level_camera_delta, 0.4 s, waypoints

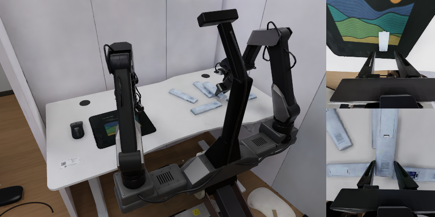R 317 643 1035, -21 87 44, 90 0 43, 49. L -143 647 789, 1 100 -1, 86 0 52, 49. Camera 694, 0 59 81, 100 0 0

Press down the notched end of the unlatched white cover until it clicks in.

R580500590502517500487 L498498502501500500501
